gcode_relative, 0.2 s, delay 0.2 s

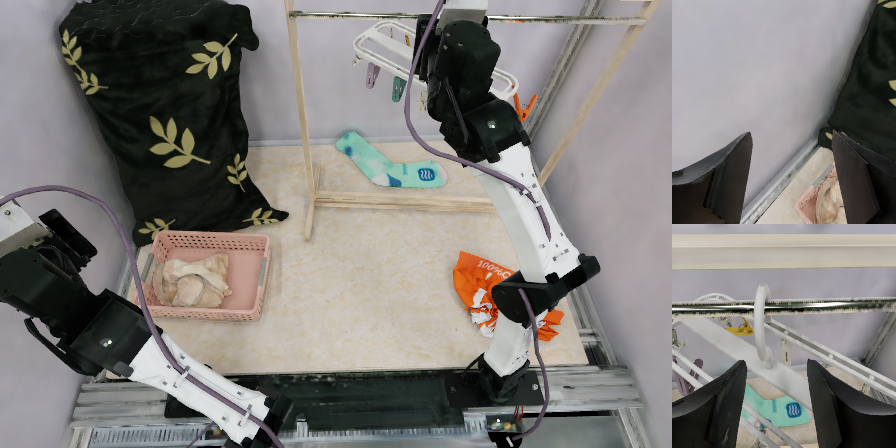R 448 -172 535, 99 -16 5, -16 -99 2, 49. L 150 471 428, 75 66 0, 66 -75 0, 62. Camera -184 18 932, 56 0 -83, -3 -100 -2

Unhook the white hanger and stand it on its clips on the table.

T1 G91 G1 X4.9 Y-0.2 Z-0.6 A-0.2 B0.1 C-0.1 S48.4
T2 G91 G1 X0.0 Y0.0 Z0.0 A0.0 B0.0 C0.0 S62.1
